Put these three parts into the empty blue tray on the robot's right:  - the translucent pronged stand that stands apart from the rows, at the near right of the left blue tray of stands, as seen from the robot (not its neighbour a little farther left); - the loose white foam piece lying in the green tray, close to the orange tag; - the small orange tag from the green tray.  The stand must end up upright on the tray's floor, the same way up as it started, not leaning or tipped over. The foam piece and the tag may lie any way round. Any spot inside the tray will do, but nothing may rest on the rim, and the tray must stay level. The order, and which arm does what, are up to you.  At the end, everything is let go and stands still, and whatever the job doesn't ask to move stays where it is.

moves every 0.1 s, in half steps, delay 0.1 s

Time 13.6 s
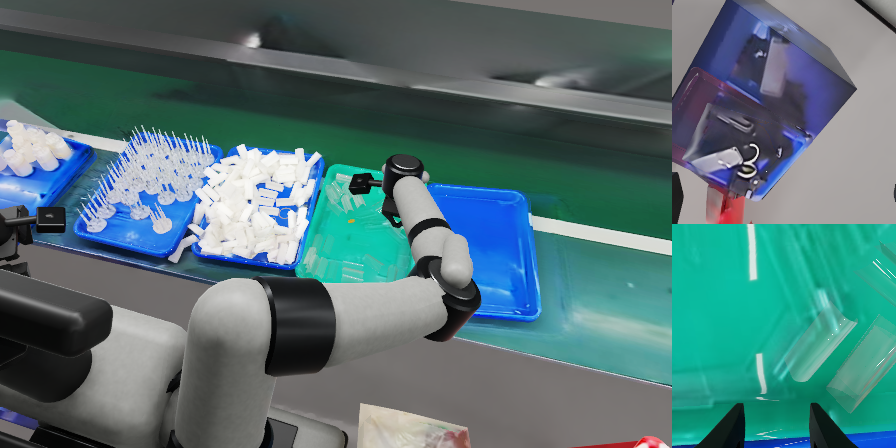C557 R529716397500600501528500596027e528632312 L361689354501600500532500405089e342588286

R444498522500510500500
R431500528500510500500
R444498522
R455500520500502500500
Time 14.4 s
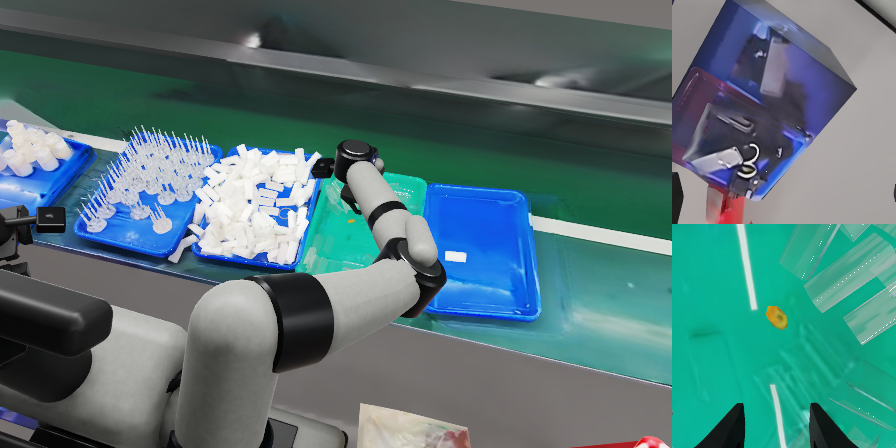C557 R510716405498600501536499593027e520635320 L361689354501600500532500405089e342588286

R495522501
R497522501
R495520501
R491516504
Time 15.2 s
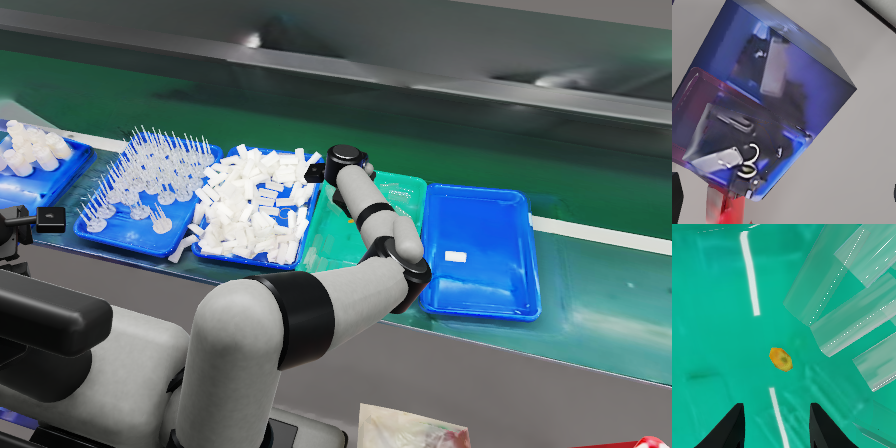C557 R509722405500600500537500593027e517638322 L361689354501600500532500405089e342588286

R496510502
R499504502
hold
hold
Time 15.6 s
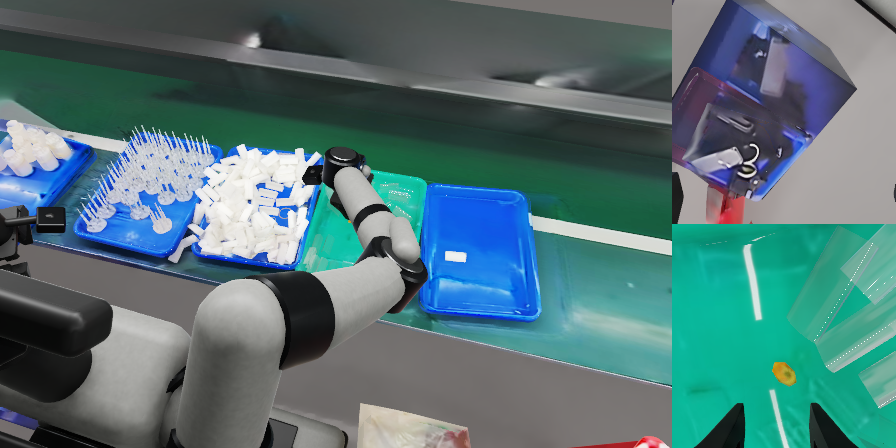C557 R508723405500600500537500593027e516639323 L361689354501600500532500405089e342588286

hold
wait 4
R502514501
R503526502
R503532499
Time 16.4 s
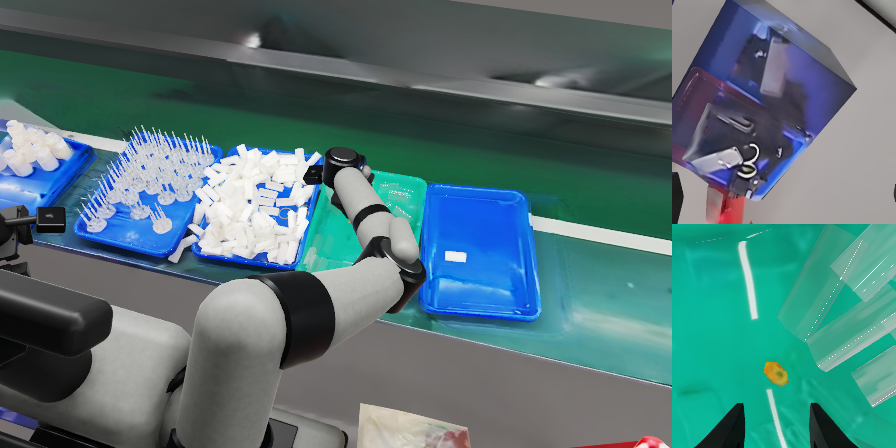C557 R509725406501600501538499593027e515640323 L361689354501600500532500405089e342588286

R497520498
R496512500
R499510502
R500514500
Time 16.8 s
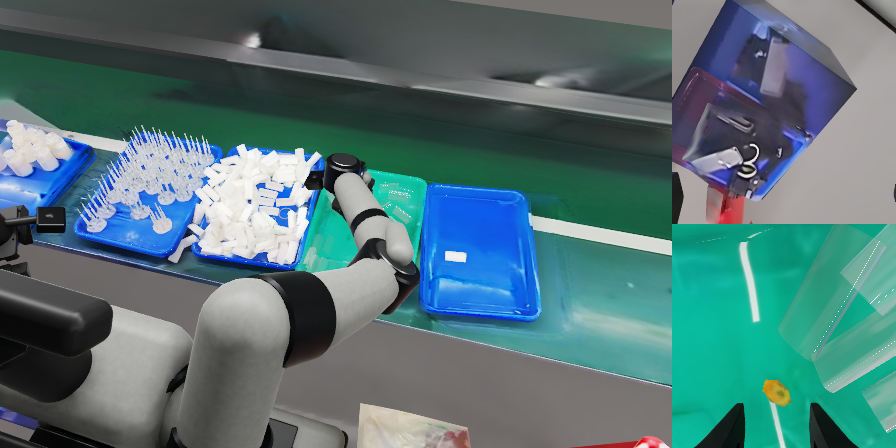C557 R509729405501600501538499593027e514642324 L361689354501600500532500405089e342588286

R498510499
R497506501
R499506502
R500508500
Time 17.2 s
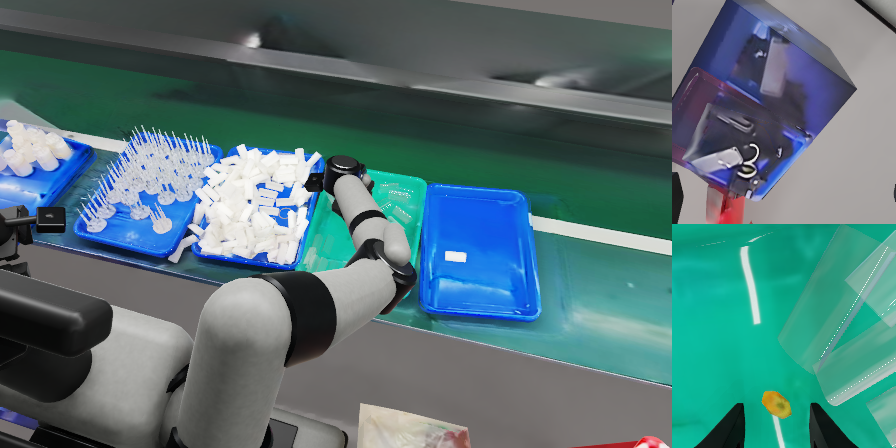C557 R509730406501600500538499593027e513643324 L361689354501600500532500405089e342588286

R499510497
R498510499
R499508502
R500506500
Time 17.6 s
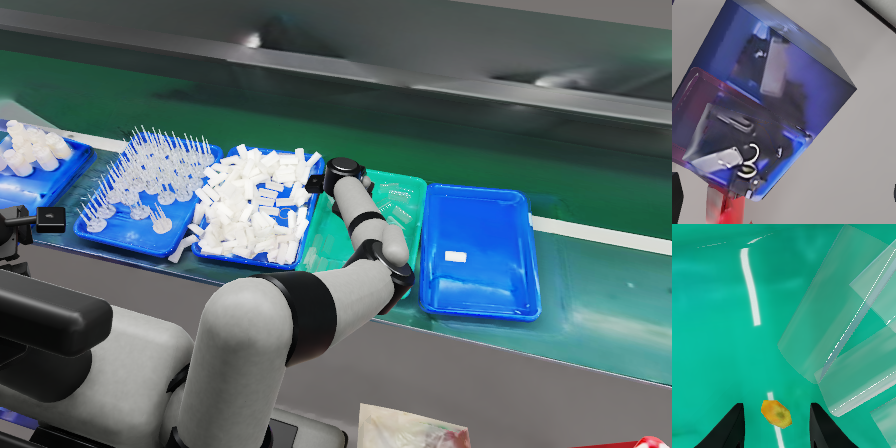C557 R509731406501600500538499593027e513643324 L361689354501600500532500405089e342588286

R499504497
R498506496
R498504496
R498504496
R499504497
R499504497
R499504497
R499504497
R499504497
R499504497
R499504497
R498504496
R498504496497500501478
R498502499499500502478
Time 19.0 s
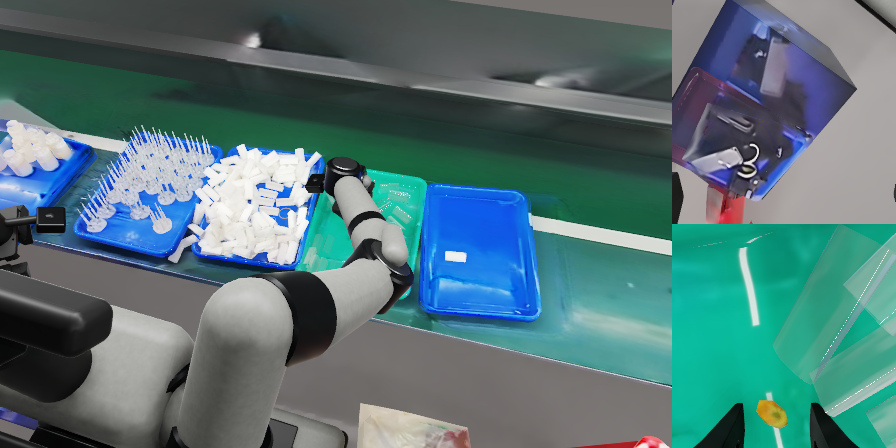C557 R509731406500600500538500593015e512643324 L361689354501600500532500405089e342588286

R501504498500500500490
R501504498500500500495
R499502497500500500495
R499502497500500500495
hold
R500464500
R501428498
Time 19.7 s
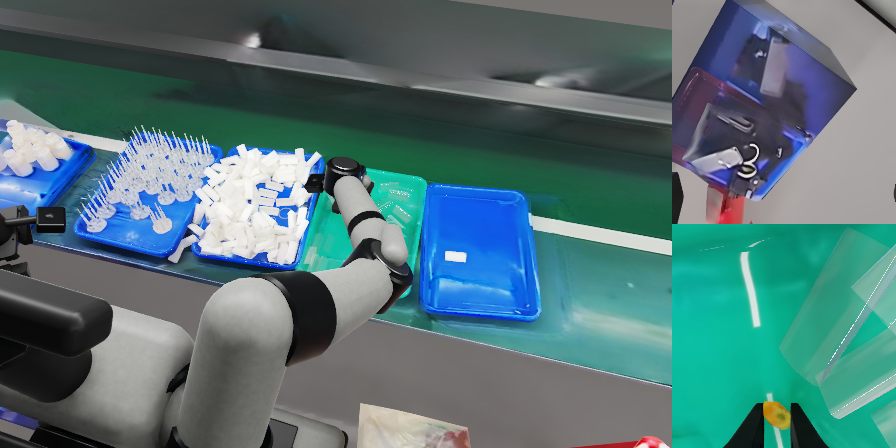C557 R508731406500600501537499593011e514642324 L361689354501600500532500405089e342588286

R516414493
R532416494
R549448474
R556468462
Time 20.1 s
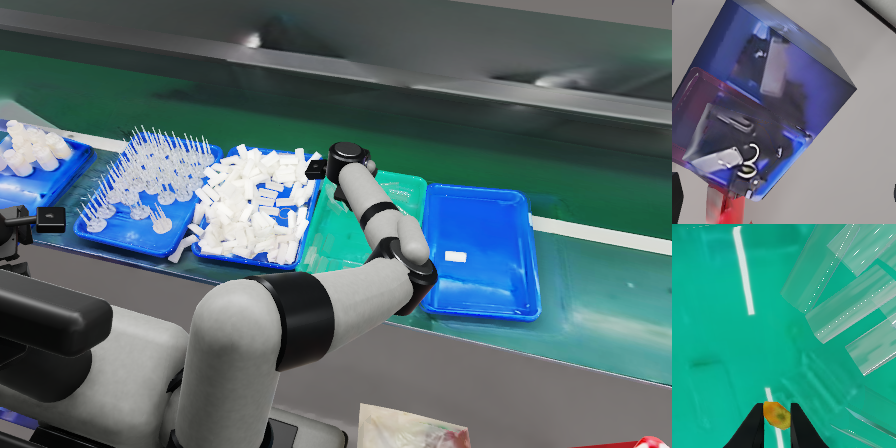C557 R512716404500600503536498593011e521636319 L361689354501600500532500405089e342588286

R564486452
R564490452
R556492457
R556496454
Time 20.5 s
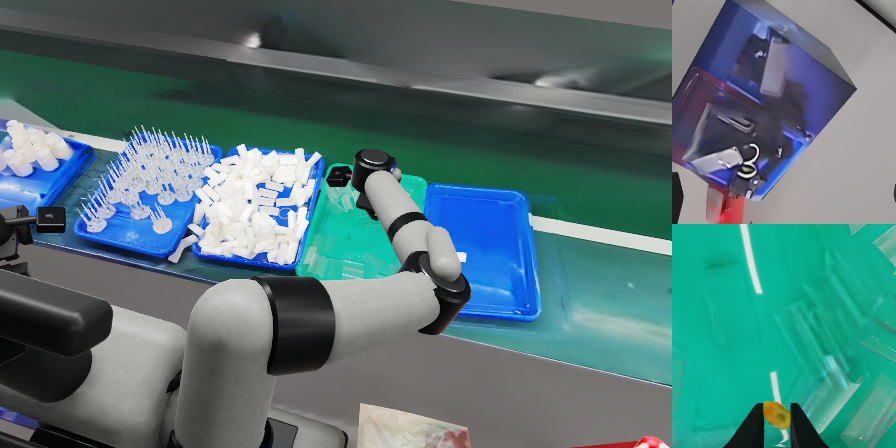C557 R524715395501600502538498593011e529632311 L361689354501600500532500405089e342588286

R557500453
R559498454
R559496454
R558494455
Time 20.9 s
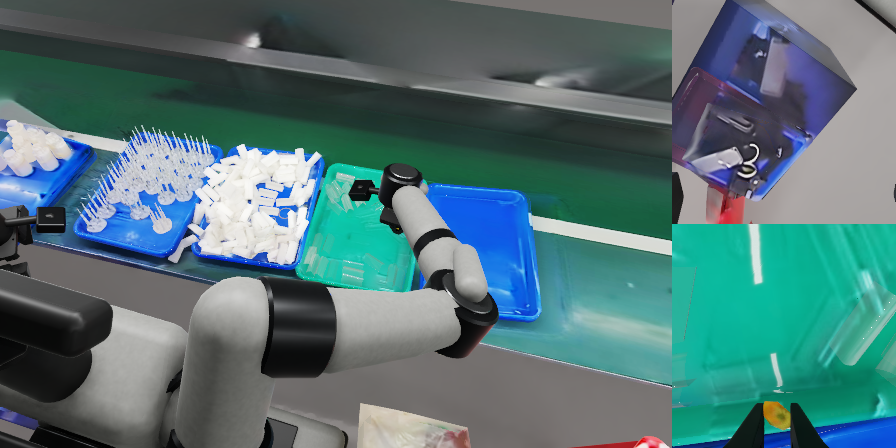C557 R535715386501600501537499593011e534629303 L361689354501600500532500405089e342588286

R556494457
R558496455
R555494456
R555492459
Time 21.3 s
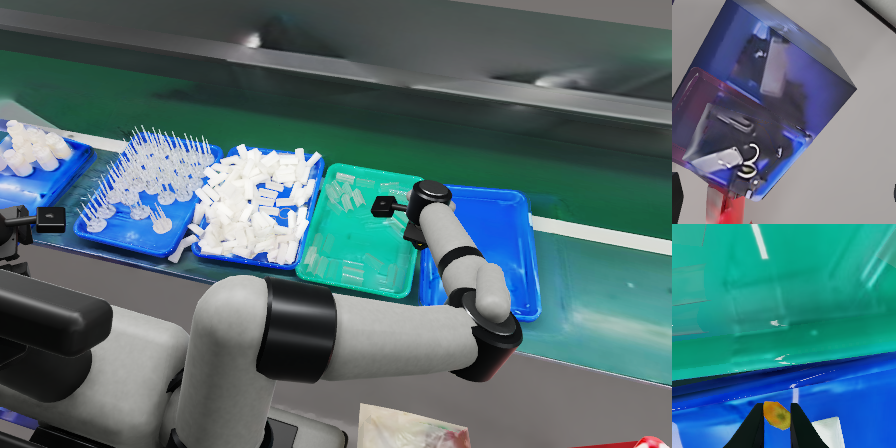C557 R546716377501600500537500593011e538626296 L361689354501600500532500405089e342588286

R557492460
R560494459
R544496470
R535512477
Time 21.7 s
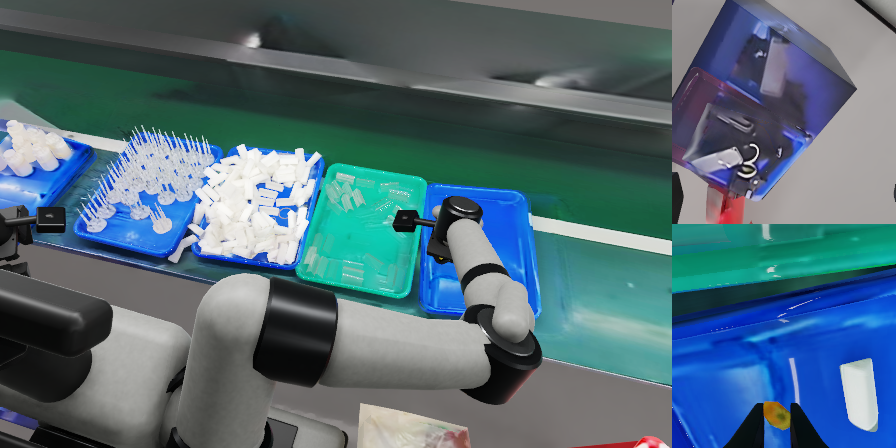C557 R556717369501600500537500593011e540624291 L361689354501600500532500405089e342588286

R528524482
R519524484
R509524494
R507518504
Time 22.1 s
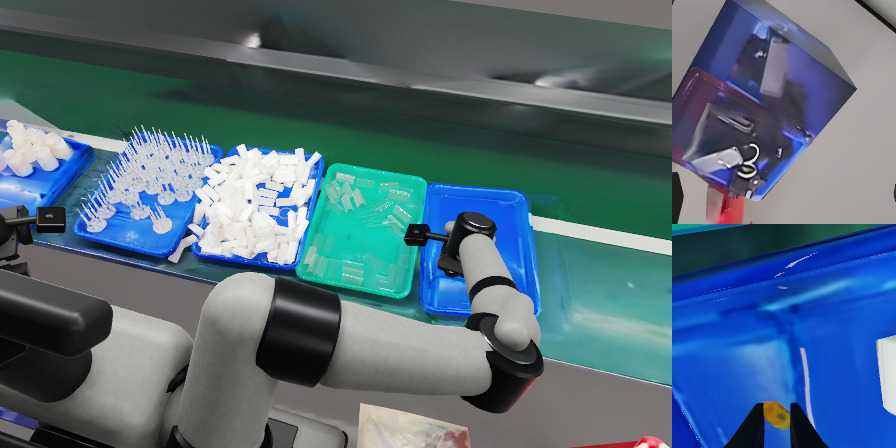C557 R560722365500600499538500593011e540626290 L361689354501600500532500405089e342588286

R503516507
R499516506
R500510507
R503506507
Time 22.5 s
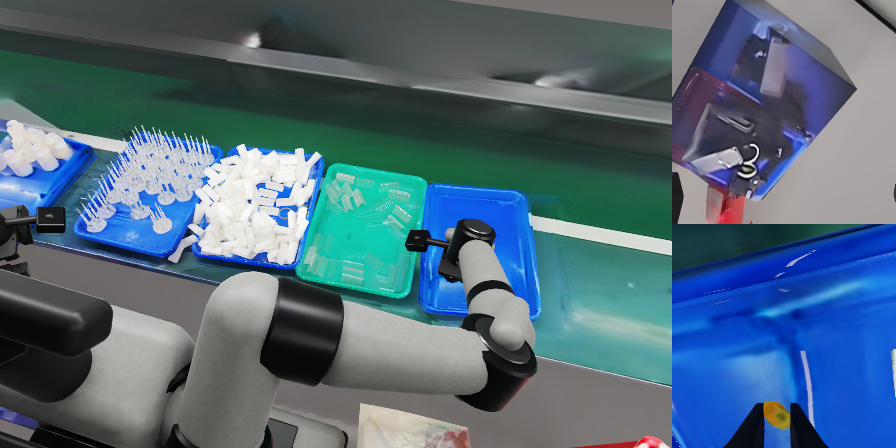C557 R560727365500600500538500593011e540629291 L361689354501600500532500405089e342588286

R501504505
R501504505
R503504507
R502504508
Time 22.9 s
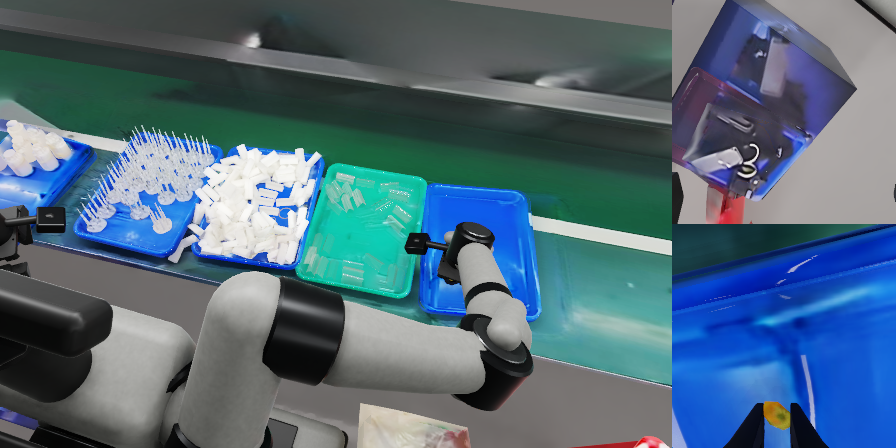C557 R560729365500600500537500593011e539630291 L361689354501600500532500405089e342588286

R501500505
R501496505
R503492507
R503492507
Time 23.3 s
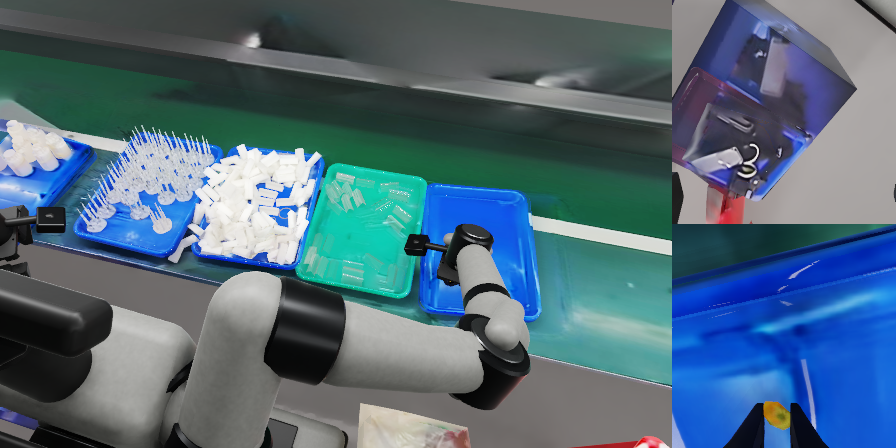C557 R560730365500600500537500593011e539631292 L361689354501600500532500405089e342588286

R503492507
R503492507
R503492507
R501496503
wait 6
R500498500498500499515
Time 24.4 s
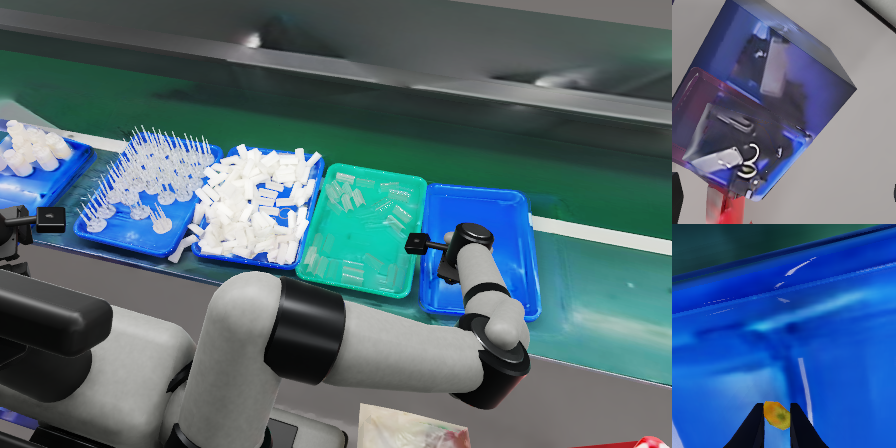C557 R561729366500600500537500593011e539631292 L361689354501600500532500405089e342588286

R500496500500500500515
R499496502500500500511
hold
hold
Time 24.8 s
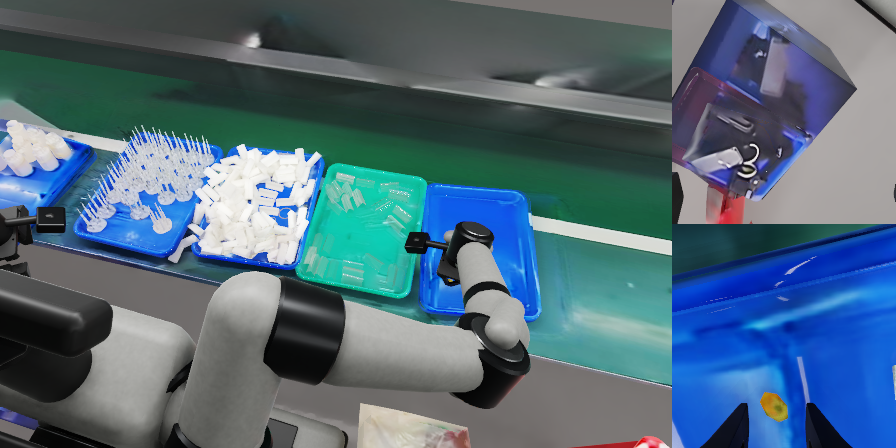C557 R561729366501600500537500593024e539630291 L361689354501600500532500405089e342588286

R500502496
R500502496
R500500496
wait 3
R497464501500500500531
R496426502500500500531
R496410507503500499517
R492420505
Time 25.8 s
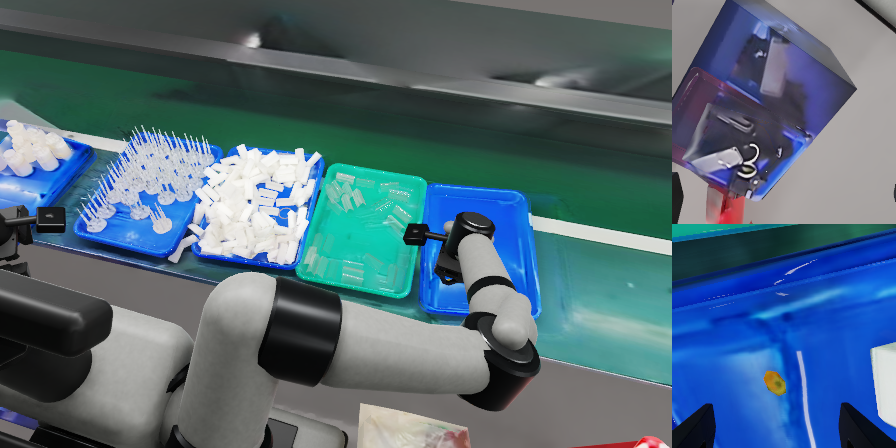C557 R559717368501600502537498593054e540624290 L361689354501600500532500405089e342588286

R469442500497498501500
R453452504497494501500
R441466509500490500500
R433472513500488500500
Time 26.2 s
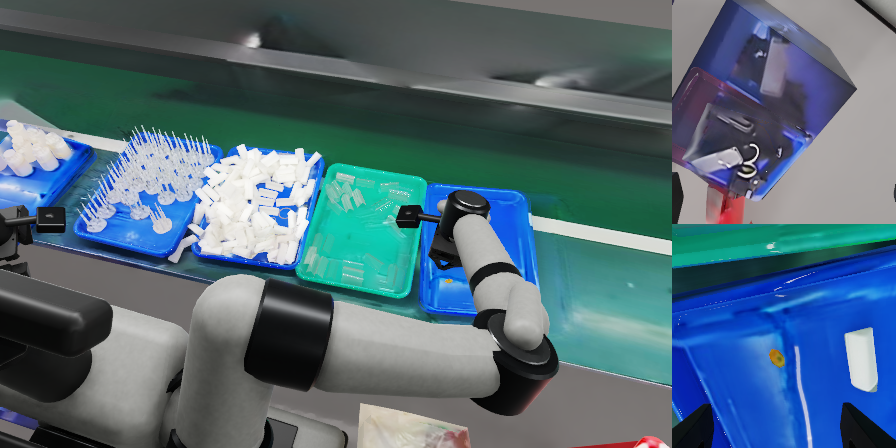C557 R551706369501600501533499594054e540618288 L361689354501600500532500405089e342588286

R433488511500488500500
R431496514500486500500
R445500513500488500500
R442500514500488500500
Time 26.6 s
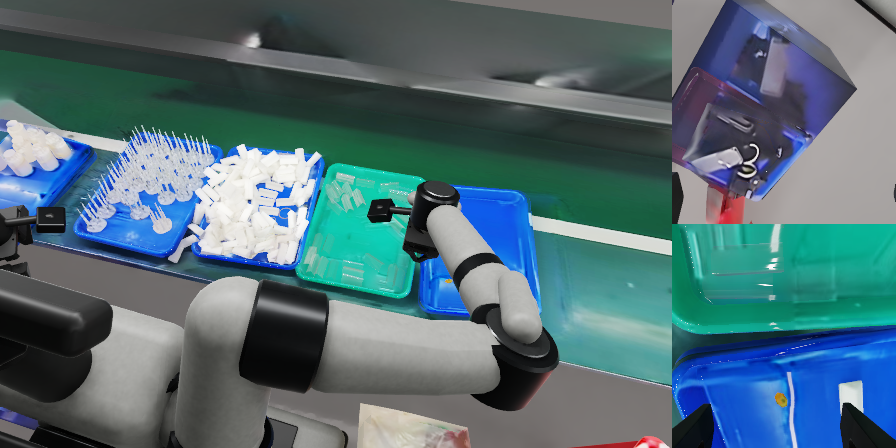C557 R538705372500600501526499597054e540616289 L361689354501600500532500405089e342588286

R438500514500488500500
R424502517500486500500
R448502513500490500500
R451500512500490500500
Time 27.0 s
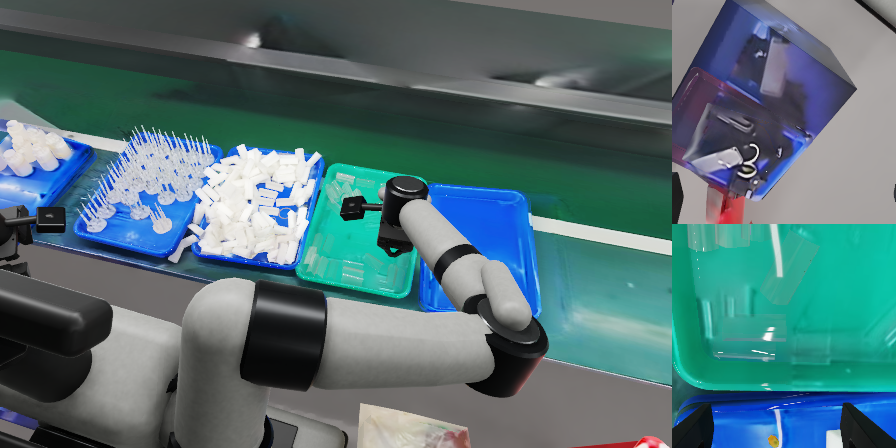C557 R525705375499600501518499598054e539618293 L361689354501600500532500405089e342588286

R443500512499488497500
R425502515500484500500
R439500512501488503500
R451500512500490500500
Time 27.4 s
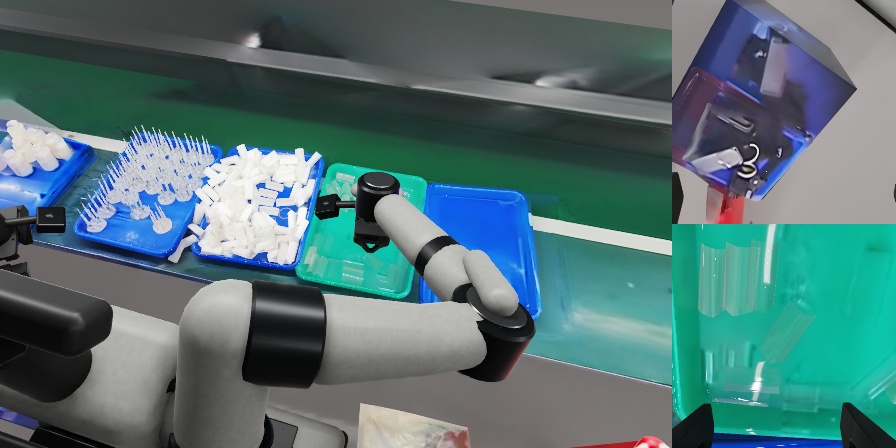C557 R513705377499600501510499599054e537620297 L361689354501600500532500405089e342588286

R448502513499488497500
R424502517500484500500
R446502512500490500500
R451500512501490498500
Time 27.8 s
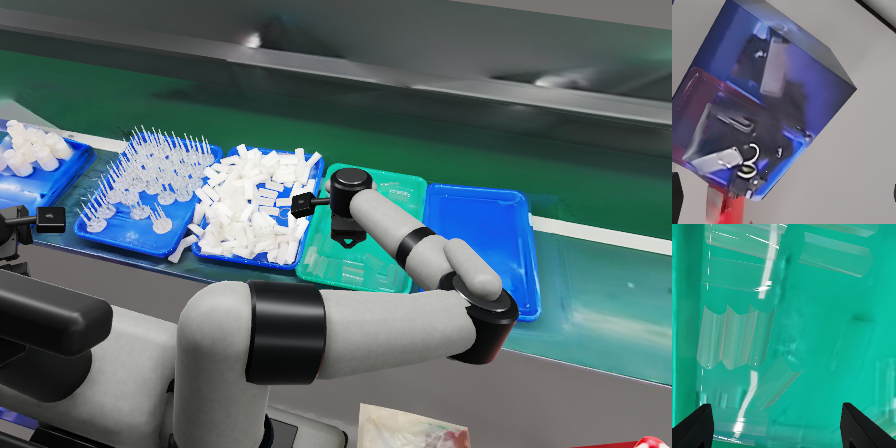C557 R502705380499600500503500600054e534622302 L361689354501600500532500405089e342588286

R442500514501488498500
R425500515500486500500
R446500512500490500500
R451500512500490500500
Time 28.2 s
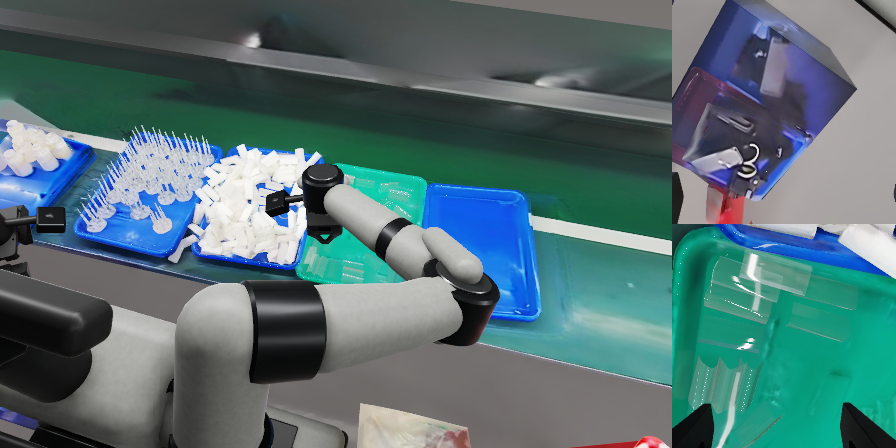C557 R490704382499600501495499600054e531624308 L361689354501600500532500405089e342588286

R445502513501488498500
R430504516501486498500
R447500510500490500500
R452500513500490500500
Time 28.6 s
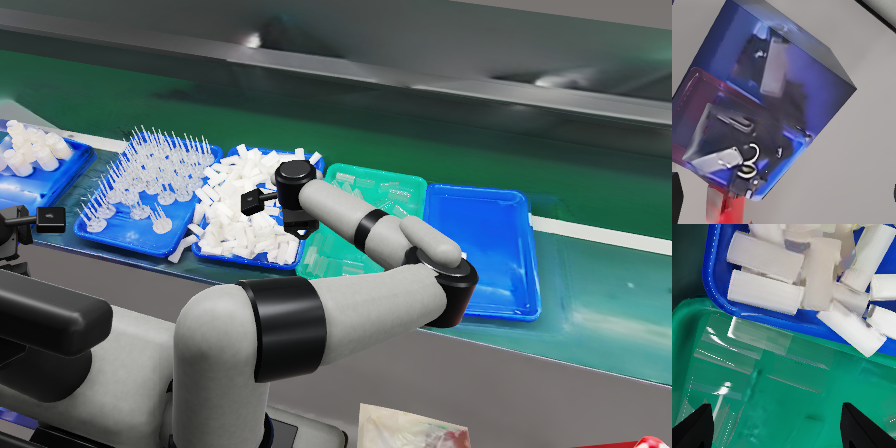C557 R478704384499600501487499599054e526626314 L361689354501600500532500405089e342588286

R448502516501490498500
R428504515500486500500
R445502509500490500500
R449500511501490498500
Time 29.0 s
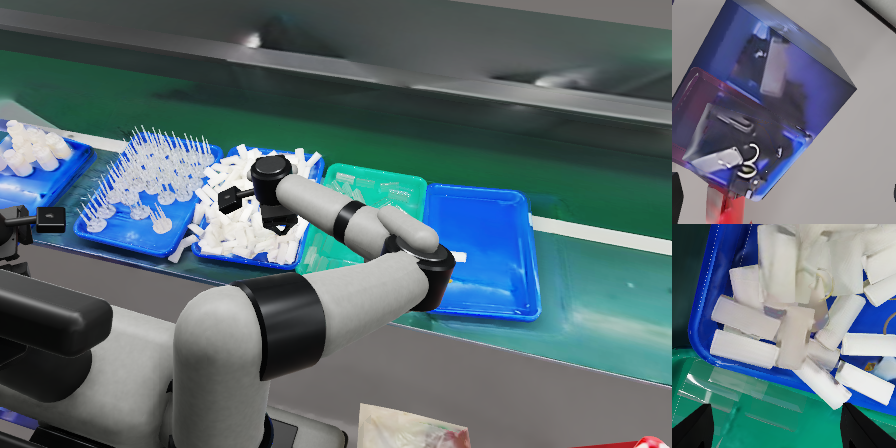C557 R466704387498600501480499598054e521629319 L361689354501600500532500405089e342588286

R448502516499490497500
R430502516500486500500
R444498511502488501500
R450502509500488500500
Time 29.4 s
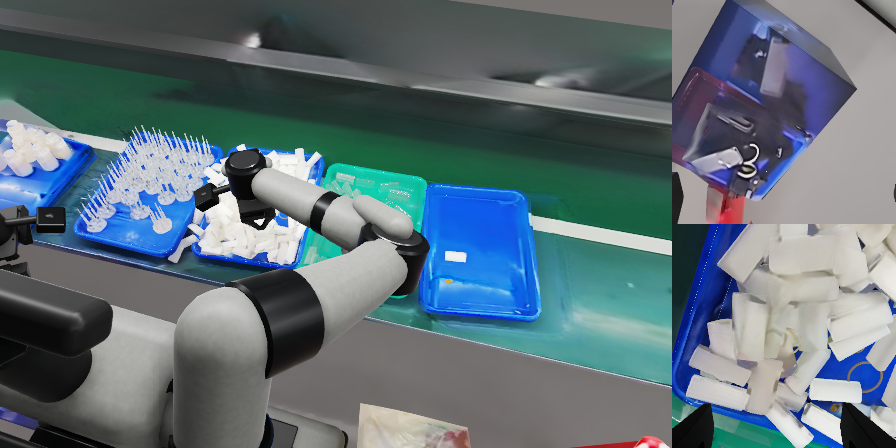C557 R455704389499600501474499597054e514630325 L361689354501600500532500405089e342588286

R445506513499488497500
R428504515501484498500
R440500506500486500500
R445500509500488500500
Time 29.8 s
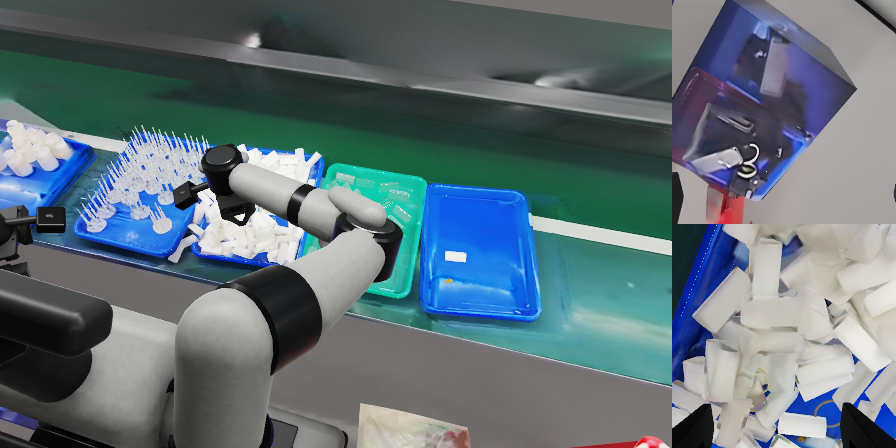C557 R444704392499600501467499594054e506632330 L361689354501600500532500405089e342588286

R444506515500488500500
R431506514500486500500
R441500504500488500500e457492521
R441500504500488500500e454490519
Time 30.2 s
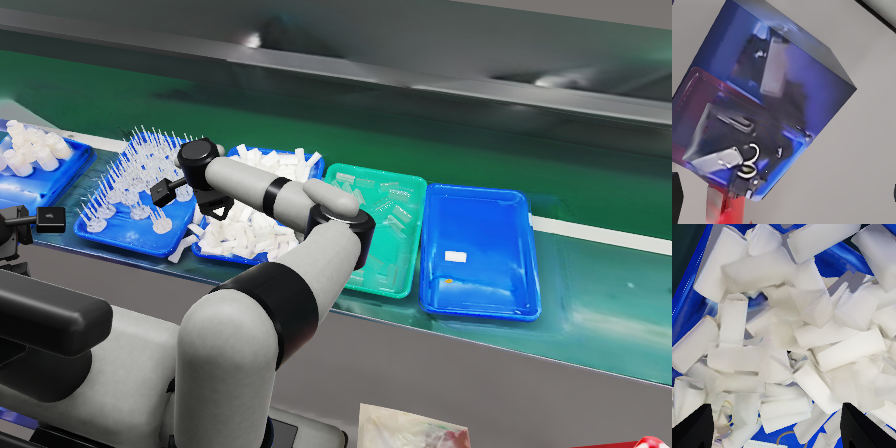C557 R433704394500600500460500592054e497632334 L361689354501600500532500405089e342588286

R441502513500486500500
R429500520502486501500
R441498509502488501500
R441502504499488502500
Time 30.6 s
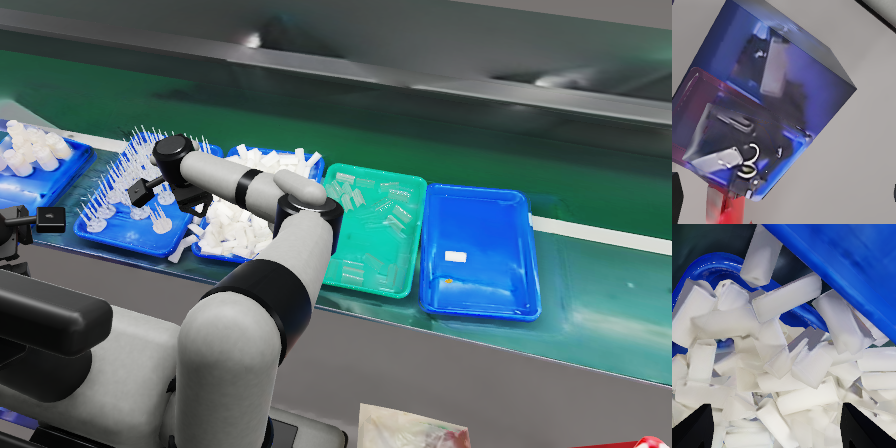C557 R422704397500600501453499588054e487631337 L361689354501600500532500405089e342588286

R439504512500488500500
R433504513500488500500
R438496507501488503500e445490506
R447496506498490503500e450488505
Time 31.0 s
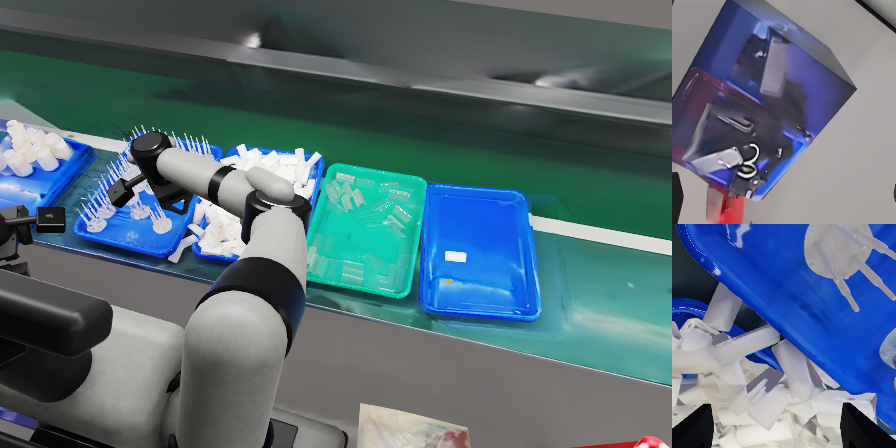C557 R411705399501600500447500585054e477631339 L361689354501600500532500405089e342588286

R459498510499492502500
R465502507500492500500
R465500504502494501500
R467498501501494503500
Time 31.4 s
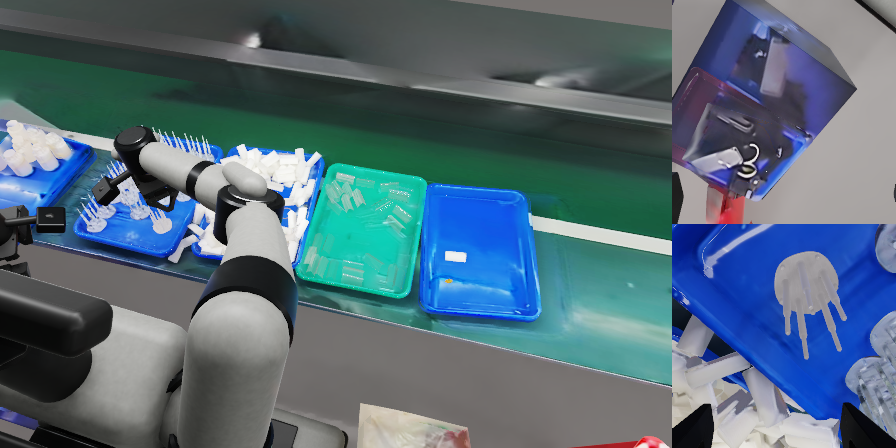C557 R406705401502600500444501583054e469630339 L361689354501600500532500405089e342588286

R475500503
R484502504499496502500
R485502502
R485500502
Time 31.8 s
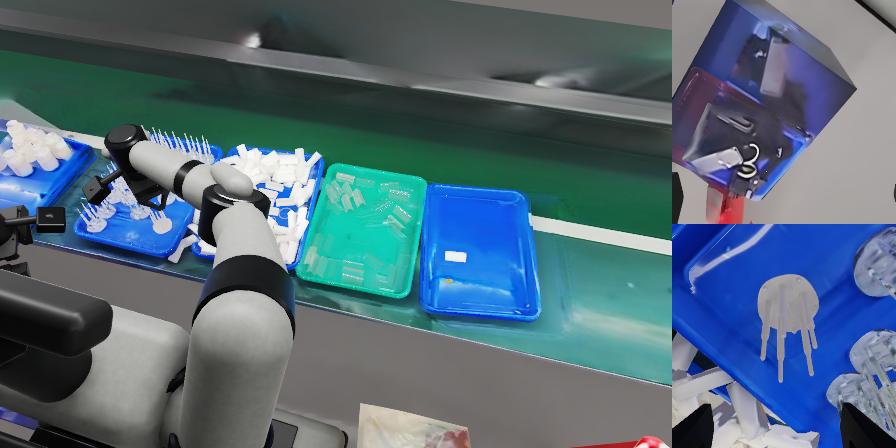C557 R403705401501600500442501581054e464629339 L361689354501600500532500405089e342588286

R483502501502496501500
R485502502
R488502500
R493502500
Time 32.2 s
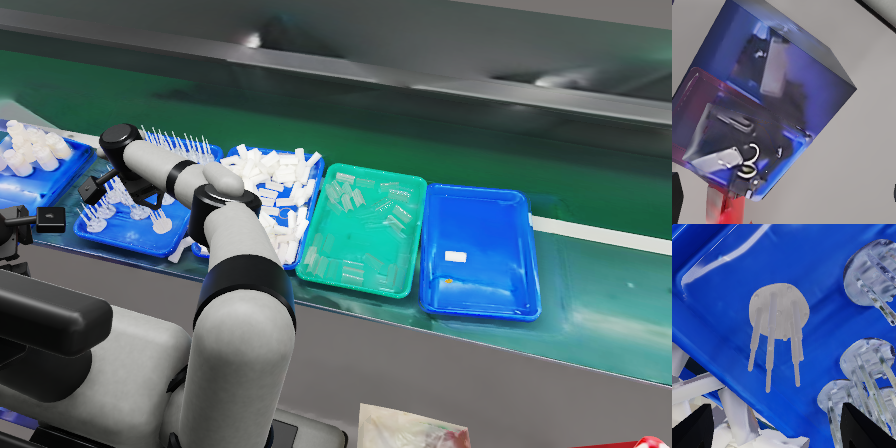C557 R400705402502600500441501581054e462629339 L361689354501600500532500405089e342588286

R495502501
hold
hold
hold
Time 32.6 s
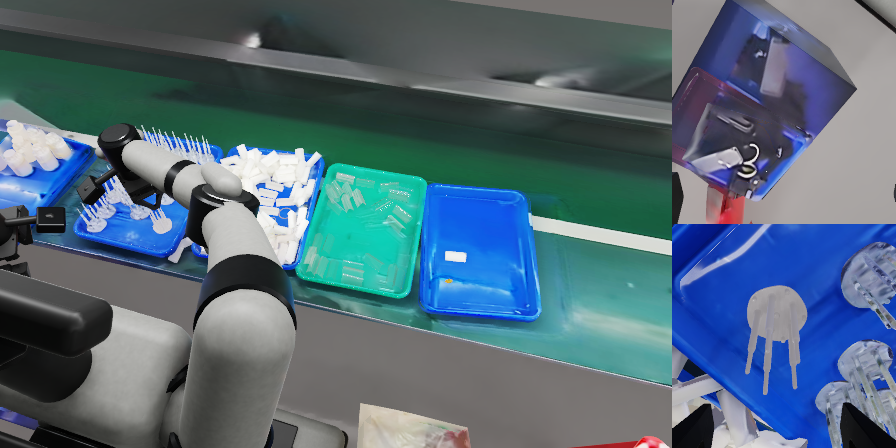C557 R400705402501600500441501581054e461629339 L361689354501600500532500405089e342588286

hold
hold
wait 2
R498528496500504500500
R495548492500510500500
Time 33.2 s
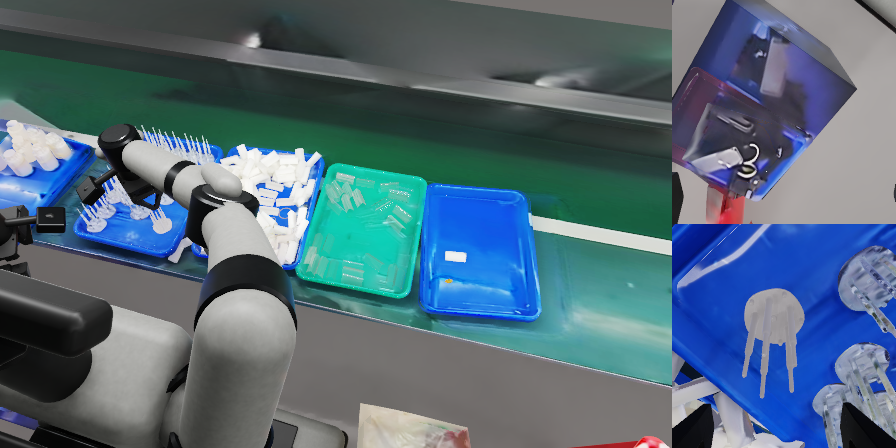C557 R399707402501600501441500581054e461630339 L361689354501600500532500405089e342588286

R497542489497508501500
R497534493498506499500
R498532499501506498500
R496530495e491524495
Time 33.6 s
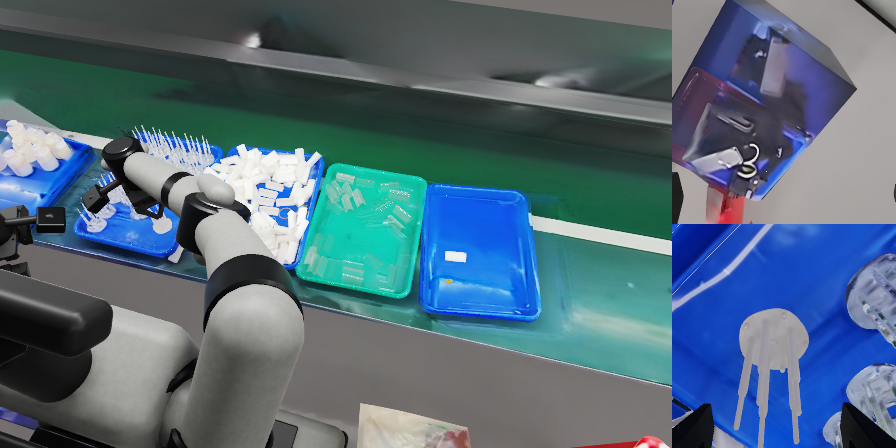C557 R399715401501600500446500584054e457633338 L361689354501600500532500405089e342588286

R497524498500504500500e496524495
R499522495
R497516493
R499512497
